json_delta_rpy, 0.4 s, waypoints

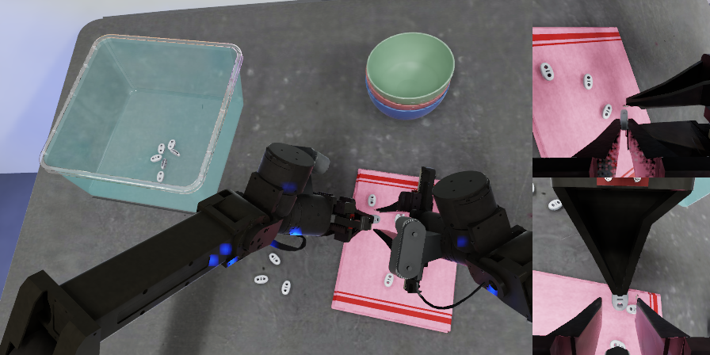R 317 -48 112, 45 64 -62, 87 -15 48, 25. L 316 -22 119, 22 -75 -63, -45 -65 62, 5. Camera 2 -7 844, 47 17 -87, 7 -99 -15

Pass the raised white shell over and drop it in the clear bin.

{"right": {"position": {"x": -10.0, "y": -45.9, "z": -8.1}, "rotation": {"roll": -18.3, "pitch": 8.5, "yaw": 8.6}, "grip": 0.29}, "left": {"position": {"x": 54.9, "y": 144.2, "z": 56.8}, "rotation": {"roll": 11.1, "pitch": -4.3, "yaw": 7.7}, "grip": 0.00}}
